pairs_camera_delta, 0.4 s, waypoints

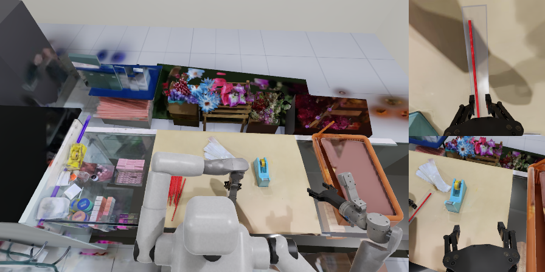R 489 225 910, -26 -29 92, 95 -25 19, 72. L 145 286 1121, 0 57 82, -98 -15 10, 20. Camera 1126, 1 -57 -82

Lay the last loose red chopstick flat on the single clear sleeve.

L: position x=-141 y=-23 z=-1 rotation rx=-0.7 ry=-4.8 rz=+2.6 grip=+1
